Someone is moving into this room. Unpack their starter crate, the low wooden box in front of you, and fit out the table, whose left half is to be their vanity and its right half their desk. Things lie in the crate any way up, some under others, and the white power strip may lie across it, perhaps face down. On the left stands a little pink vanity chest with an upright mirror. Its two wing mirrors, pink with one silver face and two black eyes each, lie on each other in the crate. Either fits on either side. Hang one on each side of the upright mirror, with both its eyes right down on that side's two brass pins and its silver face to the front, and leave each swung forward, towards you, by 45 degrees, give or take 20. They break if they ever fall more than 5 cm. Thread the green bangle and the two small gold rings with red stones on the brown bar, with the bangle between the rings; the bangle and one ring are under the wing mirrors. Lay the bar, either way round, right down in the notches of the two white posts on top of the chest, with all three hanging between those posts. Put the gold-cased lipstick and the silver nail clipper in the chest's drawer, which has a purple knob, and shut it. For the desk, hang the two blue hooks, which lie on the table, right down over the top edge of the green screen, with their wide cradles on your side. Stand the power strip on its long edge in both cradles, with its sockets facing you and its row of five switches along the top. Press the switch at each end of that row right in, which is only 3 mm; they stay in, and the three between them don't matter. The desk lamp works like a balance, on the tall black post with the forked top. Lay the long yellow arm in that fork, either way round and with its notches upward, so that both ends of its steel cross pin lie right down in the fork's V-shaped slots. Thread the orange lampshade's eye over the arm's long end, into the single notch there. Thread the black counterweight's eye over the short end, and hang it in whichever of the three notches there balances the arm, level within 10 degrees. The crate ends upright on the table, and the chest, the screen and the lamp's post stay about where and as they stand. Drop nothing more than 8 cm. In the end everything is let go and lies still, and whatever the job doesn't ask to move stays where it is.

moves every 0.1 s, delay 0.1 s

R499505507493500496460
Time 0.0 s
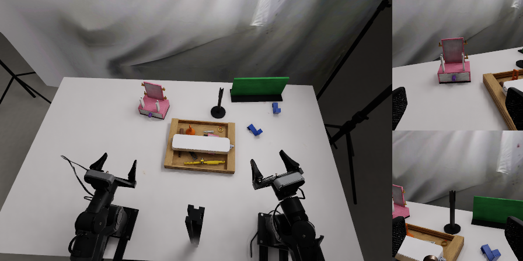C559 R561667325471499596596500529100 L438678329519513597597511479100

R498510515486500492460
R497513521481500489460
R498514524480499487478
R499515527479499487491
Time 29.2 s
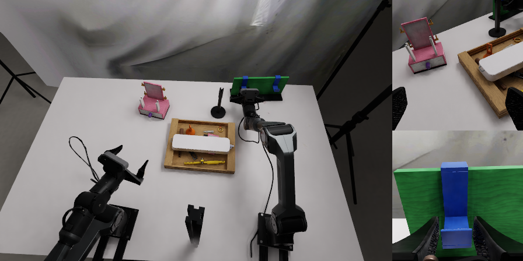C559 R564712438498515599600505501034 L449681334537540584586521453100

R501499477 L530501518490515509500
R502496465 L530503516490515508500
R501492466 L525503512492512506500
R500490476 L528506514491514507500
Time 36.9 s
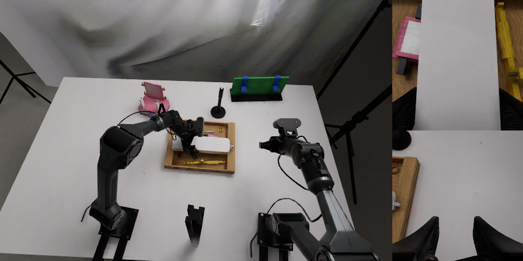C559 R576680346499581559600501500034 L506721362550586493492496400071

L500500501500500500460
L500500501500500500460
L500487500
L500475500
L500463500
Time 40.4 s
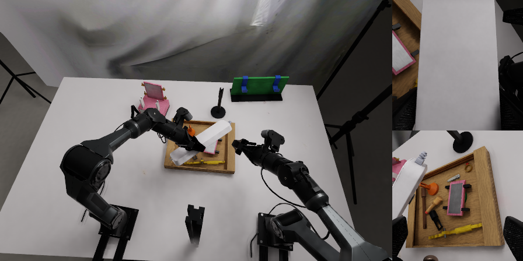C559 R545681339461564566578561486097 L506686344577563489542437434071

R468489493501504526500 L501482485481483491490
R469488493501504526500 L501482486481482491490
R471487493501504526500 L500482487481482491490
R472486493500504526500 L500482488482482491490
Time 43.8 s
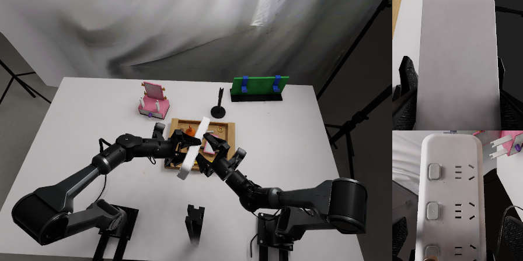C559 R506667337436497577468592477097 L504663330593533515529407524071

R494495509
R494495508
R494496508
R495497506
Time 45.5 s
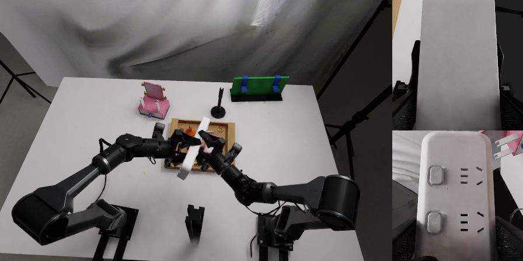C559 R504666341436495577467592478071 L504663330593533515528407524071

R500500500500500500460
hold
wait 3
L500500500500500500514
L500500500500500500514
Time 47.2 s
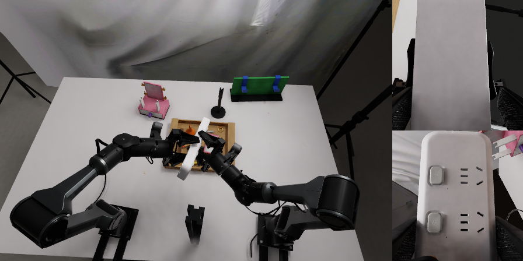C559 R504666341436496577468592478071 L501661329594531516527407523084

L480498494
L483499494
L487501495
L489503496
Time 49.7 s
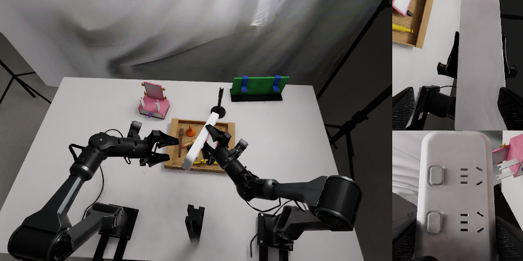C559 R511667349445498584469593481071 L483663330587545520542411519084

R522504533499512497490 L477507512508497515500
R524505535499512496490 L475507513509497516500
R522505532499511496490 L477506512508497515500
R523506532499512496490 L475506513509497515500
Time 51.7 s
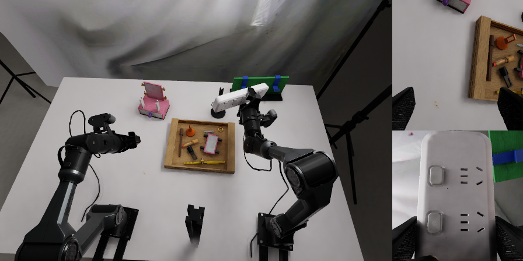C559 R556672395504505600479598496071 L441677344523583551596471503084

R529505528500509497490 L469500513508498516500
R530505528500510497490 L468499513508498517500
R531506530500510497490 L467499513508498518500
R528505527500509497490 L470498513508498516500
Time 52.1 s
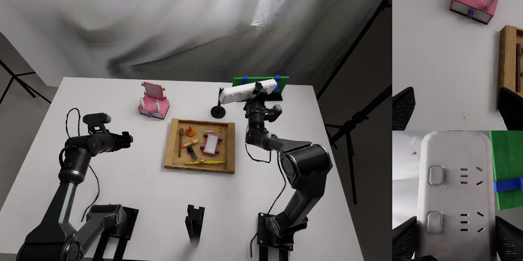C559 R565674404514505599482598497071 L431678347508582557599488504084

R530507528500509497490 L480497510506499511500
R531508530500510496490 L490497508505499505500
R528508527500509496490 L496497506503500502500
R528510528500509496490 L498497505503500501500
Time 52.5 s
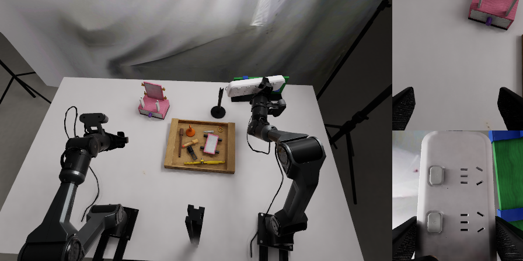C559 R575677412524505597486599499071 L425678349498580560600500504084

R528513530500510496490 L499497505
R525512527500509496490 L499497505
R524515528500509496490 L500497504
R523516527501509495490 L500498503
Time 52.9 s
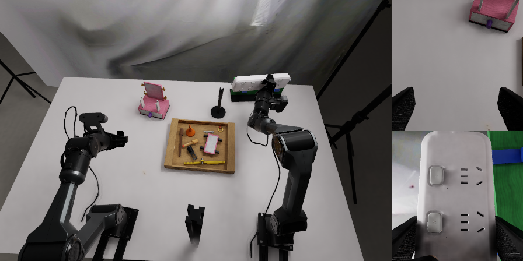C559 R583681421533505594490599499071 L425678350498579561600500504084

R521515526501508495490
R516509517501506496490
R513507514502506497490
R511505513503505497490
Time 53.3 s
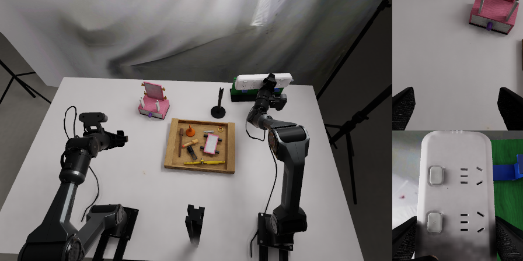C559 R588688428540504592494600498071 L425677350497578562600500504084

R510505512503505497490
R510505510502504497490
R509503509502504498490
R509501508502504498490
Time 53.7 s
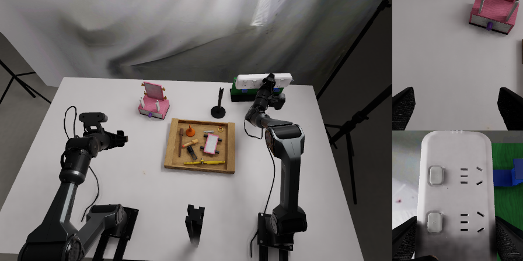C559 R590691431543503590497600498071 L425677350497578562600500504084

R508501507502504498490
R508501507502503498490
R508501507502503498490
R507499505502503498490
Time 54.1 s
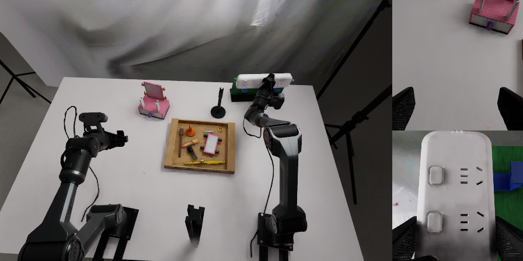C559 R591693433546502589498600498071 L425677350497578562600500504084

R506497503502502498490
R505496502
R505495502
R505495502
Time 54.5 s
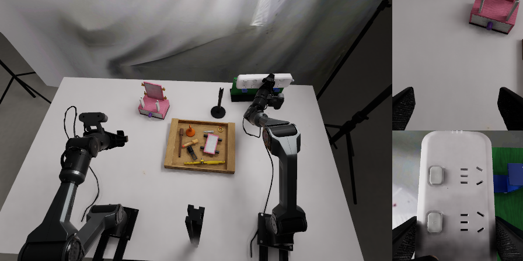C559 R591694434547502588499600498071 L425677350497578562600500504084

R505495501
R504496501
R502497501
R500498501
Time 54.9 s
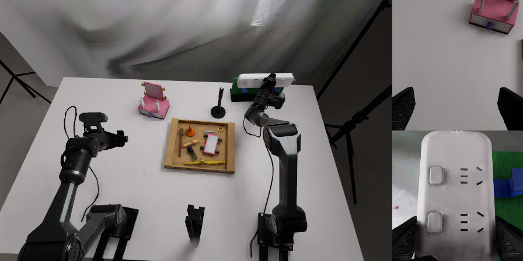C559 R593693434548500588500600500071 L425677350497578562600500504084

hold
hold
hold
hold
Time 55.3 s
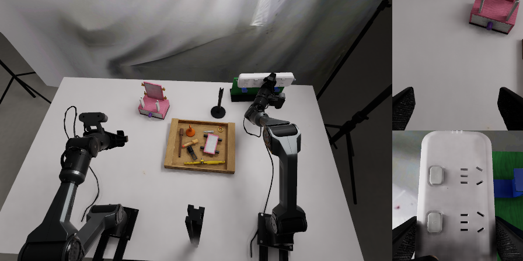C559 R593693434548500588500600500071 L425677350497578562600500504084

hold
R499504504
R498508508
R497512510500501500490
R497514511
R498513507
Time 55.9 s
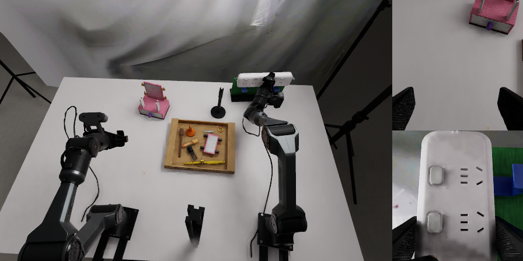C559 R592695437548499588501600501071 L425677350497578562600500504084

R498512503
R498511500
R498510499
R498507499
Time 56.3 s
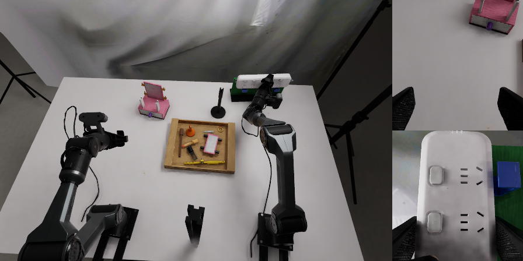C559 R593699438548500588501600500071 L425677350497578562600500504084

R498506499
R497507500
R497507500
R497506500
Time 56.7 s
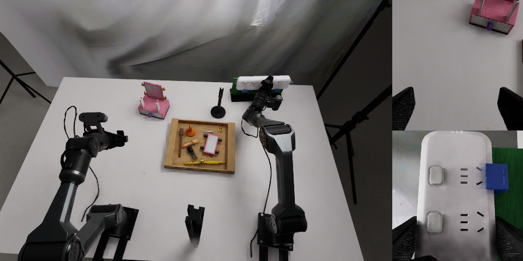C559 R593702438549500587501600500071 L425677350497578562600500504084

R496503500
R496502500
R496502500
R496502500
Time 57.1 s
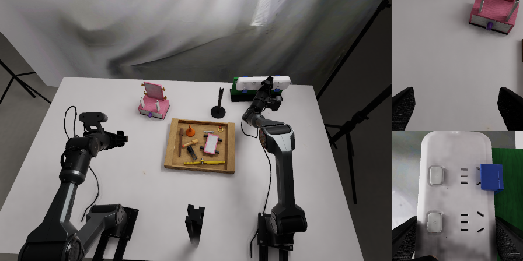C559 R593703438549499587501600500071 L425677350497578562600500504084

R496502500
R497502500
R498501500
R498501500
R498501500
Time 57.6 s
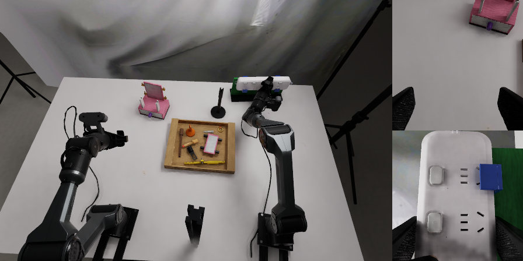C559 R593703438549499587500600501071 L425677350497578562600500504084

R498501500
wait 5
R500501500500500500516
R500501500500500500516
R500501500500500500513
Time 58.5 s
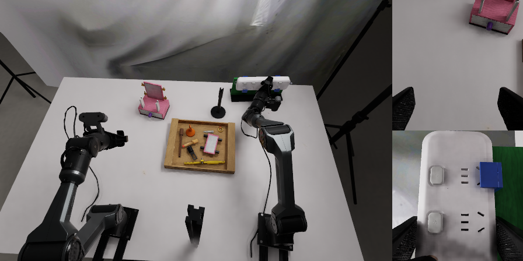C559 R593702438549499587500600501078 L425677350497578562600500504084

R500505500
R500506499
R500506499
R500506500
R498506496
R496506492
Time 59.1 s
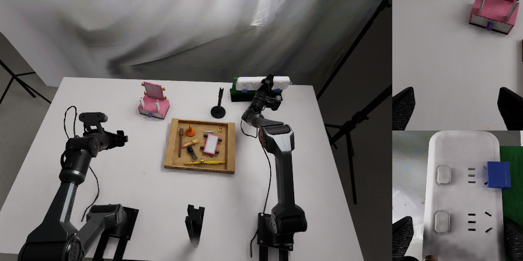C559 R593701438549497587501600502085 L425677350497578562600500504084

R489505480
R484501469
R485496469
R490495477501501501500
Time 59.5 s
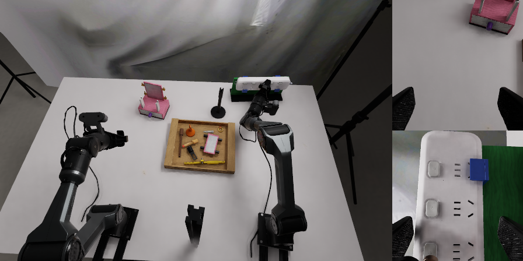C559 R588704432548500588501600499085 L425677350497578562600500504084

R495495485
R498495488500501501500
R500496489499500501500
R499495493498497495500
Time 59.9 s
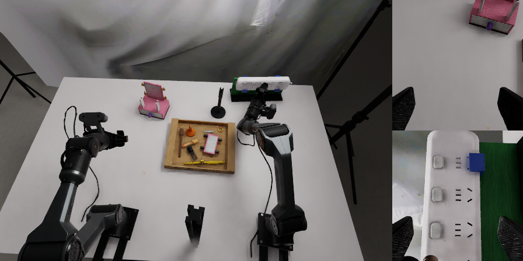C559 R585704427547501588500600498085 L425677350497578562600500504084

R496494497497493488500
R493492503496489482500
R493491506496487479500
R495490508496487479460
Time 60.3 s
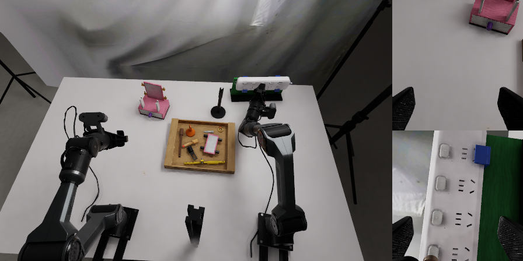C559 R582703426538501592511599495085 L425677350497578562600500504084

R495490508496487479460
R493492508495487479460
R493493507495487479460
R493494504495488479462
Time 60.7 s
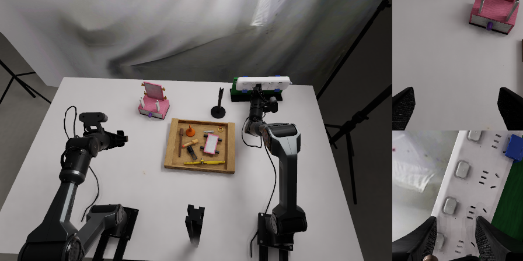C559 R579700429523499597534594493030 L425677350497578562600500504084

R494495502495488478479
R494495500495488478500
R494496499495488478500
R494497498495488479500
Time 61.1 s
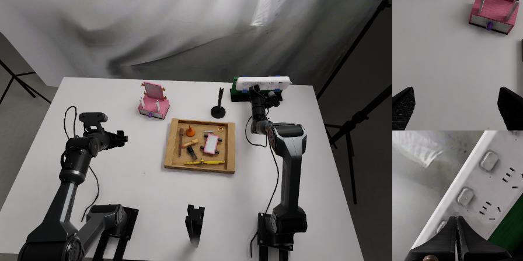C559 R576699430507502600555584495000 L425677350497578562600500504084

R494498497495488479500
R495499496495488479500
R495499495495488478500
R495499495496488478500
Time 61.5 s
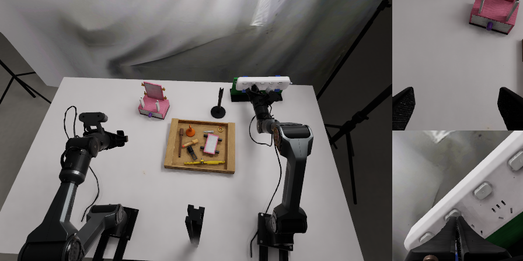C559 R572699430493508599572570500000 L425677350497578562600500504084

R494499495496488478500
R494500495496489478500
R494500495496489478500
R495499496496489478500
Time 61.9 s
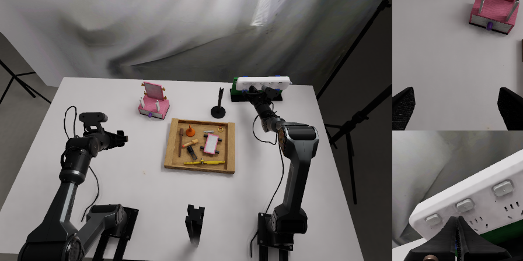C559 R568699428480517597585552508000 L425677350497578562600500504084

R496497497497489478500
R495496499498489478500
R494496500498489478500
R494497501499490479500
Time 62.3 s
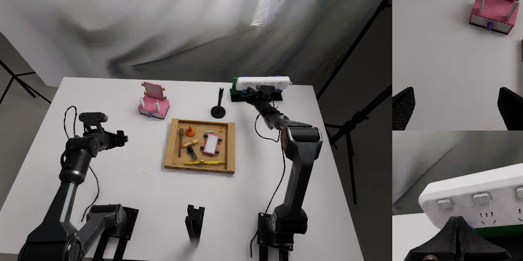C559 R565700427471528592593532519000 L425677350497578562600500504084

R495497501499491482500
R495496502500493485500
R495496503500494486500
R494495503500495486500
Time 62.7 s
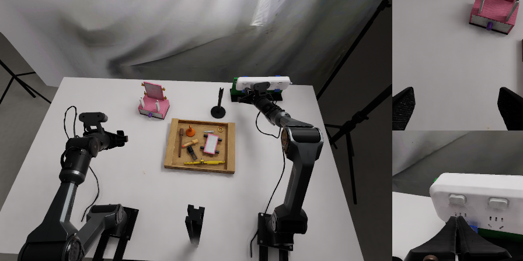C559 R562701427468536587595513530000 L425677350497578562600500504084

R494494504500495486500
R495494503500496490500
R497494502501498495500
R500494502
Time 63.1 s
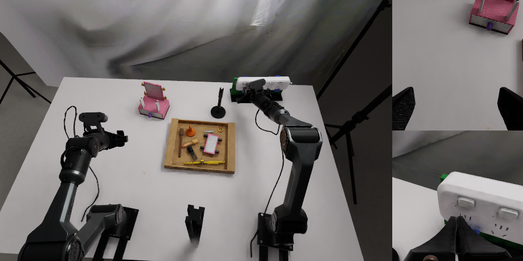C559 R561701427467542585593500536000 L425677350497578562600500504084

R501494502
R501494502
R501494502
R501494502
R501495502
R501497501
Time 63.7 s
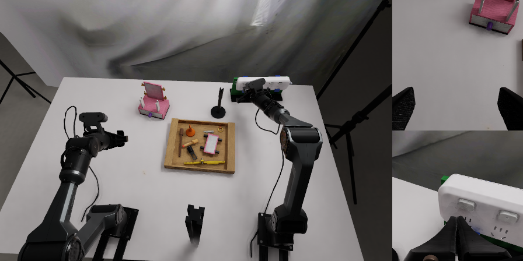C559 R561700428467542585593499536000 L425677350497578562600500504084

hold
hold
hold
hold
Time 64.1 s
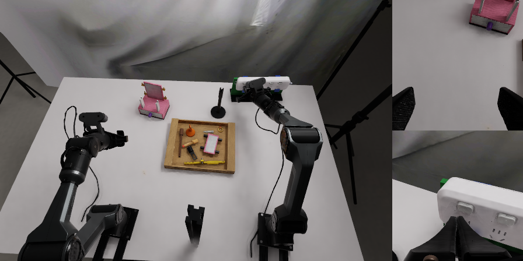C559 R561699428468541585593500536000 L425677350497578562600500504084

R501501505
R502502508
R502503510
R502509508
R501512504497499499500
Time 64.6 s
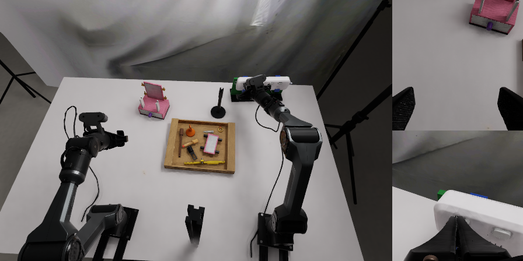C559 R561697431468539586593499535000 L425677350497578562600500504084

R501512502497499499500
R502511500
R502511500
R502510500
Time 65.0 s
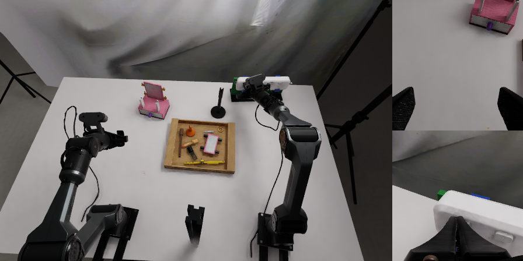C559 R560697431467540586593499537000 L425677350497578562600500504084

R502510500
R502509502
R502506505
R502503507
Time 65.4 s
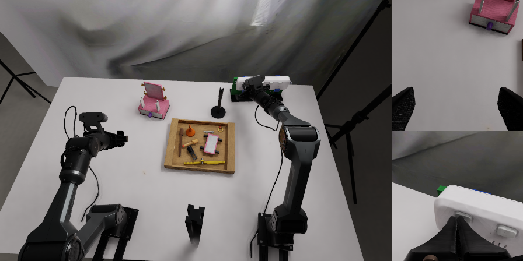C559 R560699432467541585593499537000 L425677350497578562600500504084

R502501508
R503500505
R503500504
R503500503
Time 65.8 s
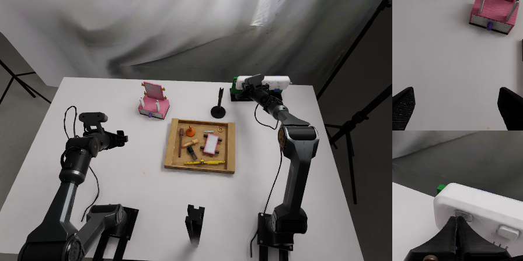C559 R560700433466542584593499538000 L425677350497578562600500504084

R503500503
R503500502
R503500502
R503500502
R503500502
R503500501
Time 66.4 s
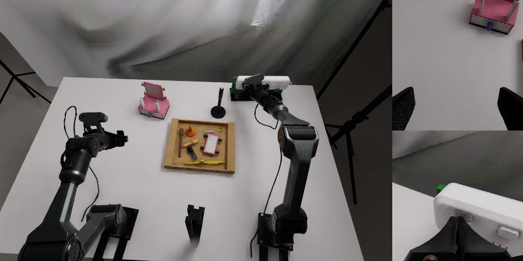C559 R560700433466541584593499538000 L425677350497578562600500504084

R503500501
R503500500
R503500500
R502500500
R502500500
R502500500
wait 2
R502500492
R503500483
R503501476
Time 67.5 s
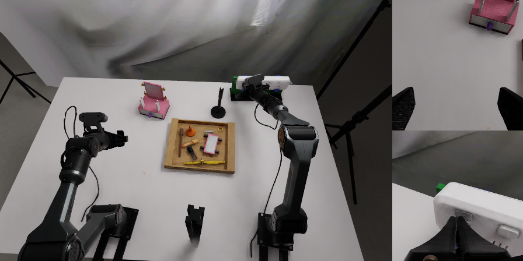C559 R561701433467542585593500536000 L425677350497578562600500504084

R498497472
R507493478502496501500
R518491485502494501500
R524491491502494502500
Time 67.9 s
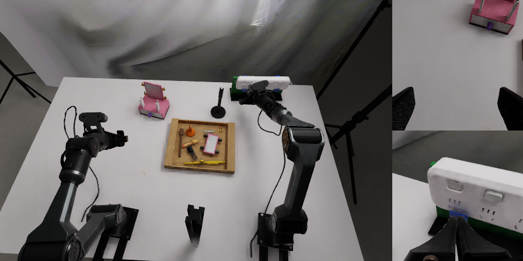C559 R566703426470544585594500533000 L425677350497578562600500504084

R526493495502495501500
R525493499502494501500
R524493503502494501500
R526496504502494501500
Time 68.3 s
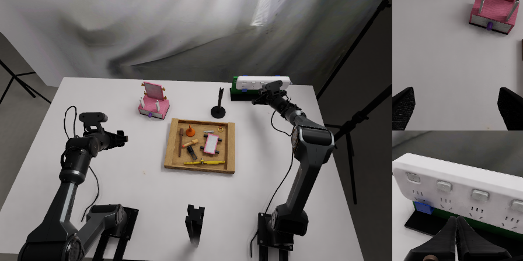C559 R581701425471543585594499533000 L425677350497578562600500504084

R526500504501494501500
R524501504500495501500
R512500502500495501500
R507500500500495501500
